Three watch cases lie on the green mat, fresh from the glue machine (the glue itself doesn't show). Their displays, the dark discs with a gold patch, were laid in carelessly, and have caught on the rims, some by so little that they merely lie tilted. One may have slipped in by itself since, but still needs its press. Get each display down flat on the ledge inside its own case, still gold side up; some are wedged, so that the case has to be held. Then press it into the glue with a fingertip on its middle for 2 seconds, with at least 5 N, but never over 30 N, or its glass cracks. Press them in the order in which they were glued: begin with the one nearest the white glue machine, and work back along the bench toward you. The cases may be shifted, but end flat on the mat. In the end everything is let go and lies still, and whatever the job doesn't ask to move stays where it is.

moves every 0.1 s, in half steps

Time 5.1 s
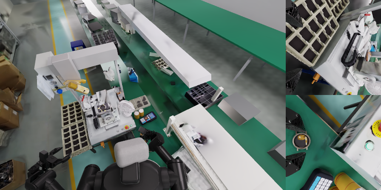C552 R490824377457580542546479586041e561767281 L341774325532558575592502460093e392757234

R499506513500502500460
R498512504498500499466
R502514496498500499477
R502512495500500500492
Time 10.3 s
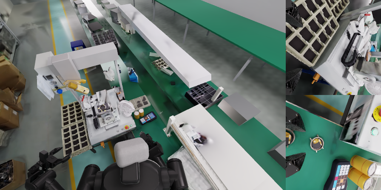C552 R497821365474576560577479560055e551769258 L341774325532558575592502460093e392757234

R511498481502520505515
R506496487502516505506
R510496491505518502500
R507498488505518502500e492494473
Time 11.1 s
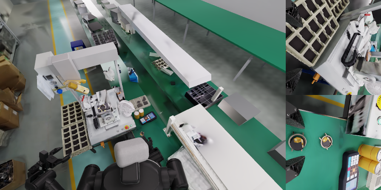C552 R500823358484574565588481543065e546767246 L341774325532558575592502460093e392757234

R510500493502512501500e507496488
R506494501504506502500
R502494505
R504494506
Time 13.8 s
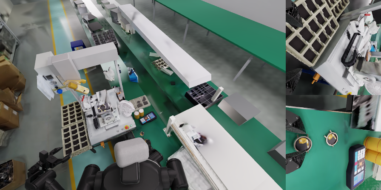C552 R500827357494573568592478532042e550767247 L341774325532558575592502460093e392757234

R505478504498500505513e528502517
R508484506499498502509
R502494505
R500502500
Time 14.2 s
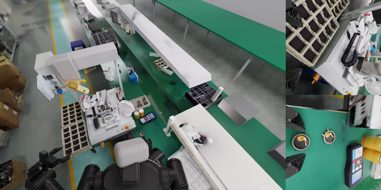C552 R501824358493573568592479532052e553767249 L341774325532558575592502460093e392757234

hold
R499504497
R499504497
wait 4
R504500506500500500473
R507498514500500500473
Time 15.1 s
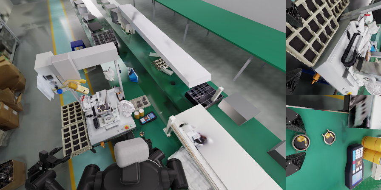C552 R501825358492573568592480533041e553767250 L341774325532558575592502460093e392757234

R507502514500502500460
R505508509500502500466
R501510498500500500477e519498511
R500508496500500500492e526498510
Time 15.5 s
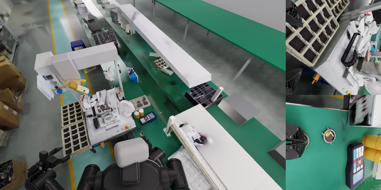C552 R502826359492573568592480532000e555767251 L341774325532558575592502460093e392757234

R504508495
R501506494
R501508492
R500510489
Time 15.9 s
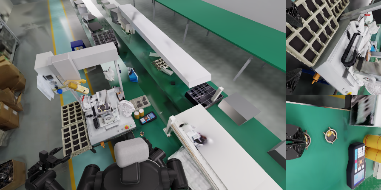C552 R503827359492573568592480532000e557767251 L341774325532558575592502460093e392757234

R500512489e519496502
R501514487e521496503
R501512487
R500512489
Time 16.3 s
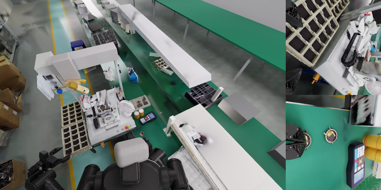C552 R503827358492572569593480532000e559767252 L341774325532558575592502460093e392757234

R500512489
R500512489
R502512490
R502512490
R502510490
R502510490
R502510490
R502510490
R502510490
R502510490
R502510490
R502510490
R502510490
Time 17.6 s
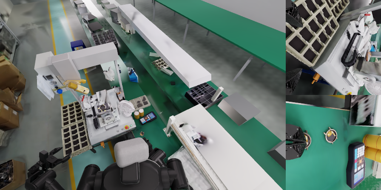C552 R503827358492572569593480532000e559767252 L341774325532558575592502460093e392757234

R502510490
R502510490
R502510490
R502510490
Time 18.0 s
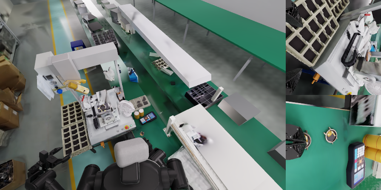C552 R503827358492572569593480532000e559767252 L341774325532558575592502460093e392757234

R502510490
R502510490
R502510490
R502510490
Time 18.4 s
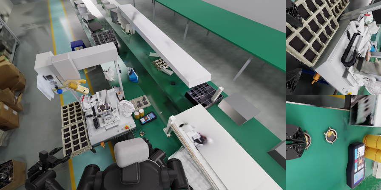C552 R503827358492572569593480532000e559767252 L341774325532558575592502460093e392757234

R502510490
R502510490
R502510490
R502510490
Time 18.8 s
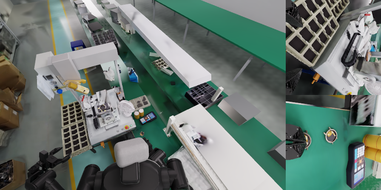C552 R503827358492572569593480532000e559767252 L341774325532558575592502460093e392757234

R500500496
R499490502
R499474502
R498460504
